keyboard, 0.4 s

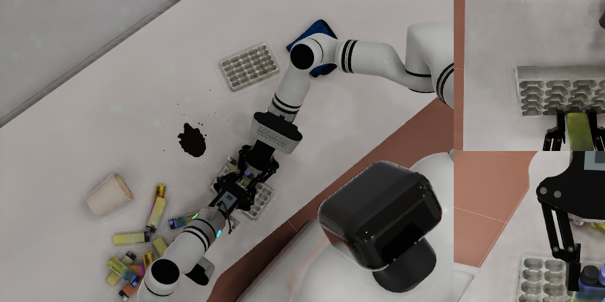R 50 1181 251, -34 76 -55, -86 0 51, 26. L 41 1129 236, 47 60 65, -81 -1 59, 22. Camera 1203, 0 97 26, 100 0 0

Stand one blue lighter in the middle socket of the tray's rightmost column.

L> d1 f6 w1 x22
